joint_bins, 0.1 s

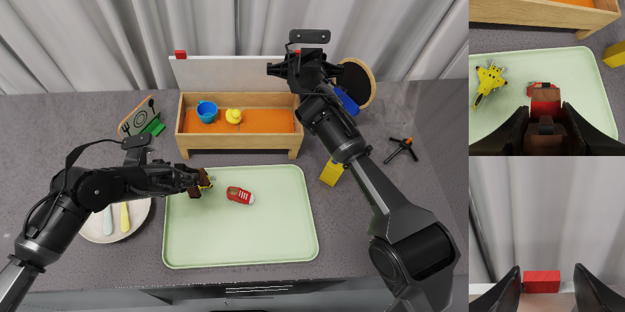R joints 24 105 -104 -52 31 56, 548 -158 279, 96 -4 -27, -4 -100 0, 40. L joints -22 71 -69 -24 53 -9, 281 91 192, 45 -53 -72, -24 -84 48, 24. Camera 4 -2 722, 53 0 -85, -2 -100 -1

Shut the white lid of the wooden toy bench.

128 128 127 127 129 129 80 128 128 128 128 128 128 45
